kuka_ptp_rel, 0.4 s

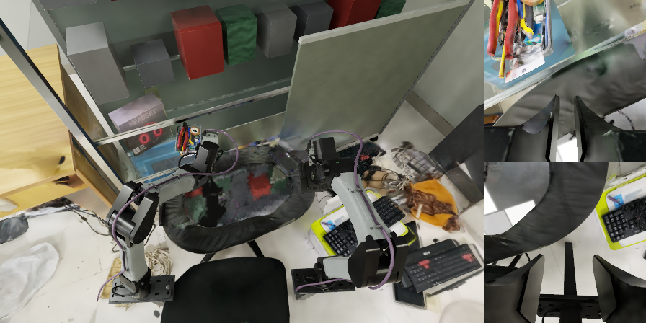R joints 5 76 68 -58 1 2, 274 -288 558, 40 2 -91, 5 -100 0, 56. L joints -33 111 72 3 -30 -7, 464 102 497, 86 3 -51, -8 -98 -20, 16. Camera -150 -11 1383, 56 -4 -83, -5 -100 1

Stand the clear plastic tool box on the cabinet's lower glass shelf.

R: GRIP(54.9)
L: PTP_REL {A1 0.15, A2 0.37, A3 0.44, A4 -0.10, A5 0.17, A6 -0.09}
L: GRIP(15.8)
